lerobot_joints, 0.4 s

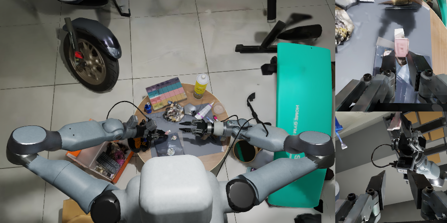R joints -156 -21 74 105 -94 -34 46, 337 -75 175, 14 99 -2, -94 14 30, 30. L joints 135 37 -63 -117 -87 -1 20, 320 7 107, 0 -81 -59, -91 -25 34, 15. Camera 27 14 1258, 34 -2 -94, -8 -100 0
{"right_j1.pos": -155.7, "right_j2.pos": -21.0, "right_j3.pos": 73.7, "right_j4.pos": 105.1, "right_j5.pos": -94.2, "right_j6.pos": -34.4, "right_j7.pos": 46.3, "right_grip.pos": 30, "left_j1.pos": 134.9, "left_j2.pos": 37.3, "left_j3.pos": -63.4, "left_j4.pos": -117.4, "left_j5.pos": -86.6, "left_j6.pos": -0.5, "left_j7.pos": 20.1, "left_grip.pos": 15}

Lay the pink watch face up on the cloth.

{"right_j1.pos": -155.3, "right_j2.pos": -19.5, "right_j3.pos": 73.4, "right_j4.pos": 104.5, "right_j5.pos": -94.0, "right_j6.pos": -34.0, "right_j7.pos": 48.3, "right_grip.pos": 31, "left_j1.pos": 132.3, "left_j2.pos": 38.4, "left_j3.pos": -63.1, "left_j4.pos": -124.3, "left_j5.pos": -92.2, "left_j6.pos": 8.9, "left_j7.pos": 6.6, "left_grip.pos": 8}
